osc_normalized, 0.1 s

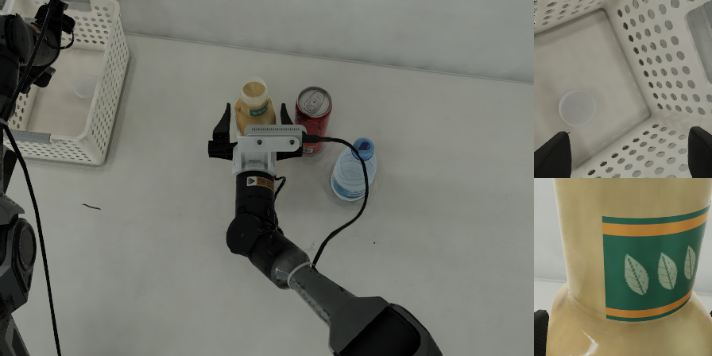R 507 93 103, 98 13 -17, 13 -99 -1, 80. L 547 416 158, 50 11 -86, 82 -37 44, 61. Camera 89 13 931, 35 5 -93, 15 -99 0

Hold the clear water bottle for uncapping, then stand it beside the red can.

[0.000, 0.003, 0.000, 0.005, -0.004, 0.002, -0.83, -0.038, -0.028, 0.056, 0.027, -0.004, -0.052, -0.40]
